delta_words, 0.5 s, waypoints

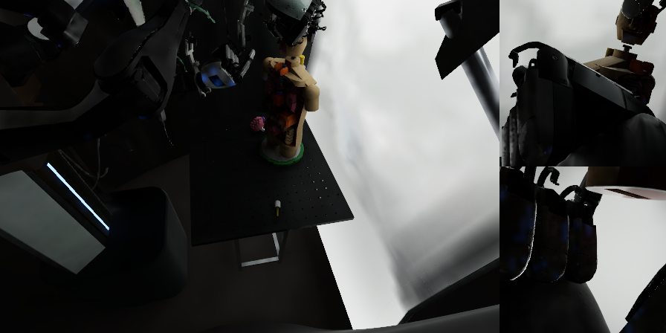R 100 250 620, 44 46 77, -88 5 47, 62, tips 48 123 77, 53 37 82, 28 80 14, 41 79 -2, 54 79 -14. L -38 365 775, 70 16 70, 71 -31 -64, 76, tips 35 -126 76, 36 -24 81, 23 -73 15, 37 -72 0, 52 -72 -12. Camera 630, -1 76 65, 100 2 0

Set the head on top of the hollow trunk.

R down 6 close 17t500501500i500500500 L right 0 open 5t500501500l500500500
